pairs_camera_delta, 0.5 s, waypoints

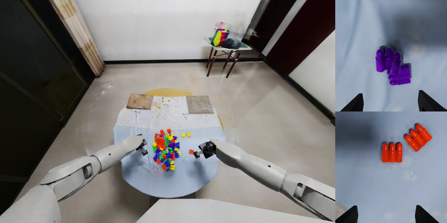R 290 329 869, 0 53 85, -40 -78 49, 55. L -248 306 972, -20 47 86, -82 40 -41, 52. Base. Camera 1059, 0 -60 -80

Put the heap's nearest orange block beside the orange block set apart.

done
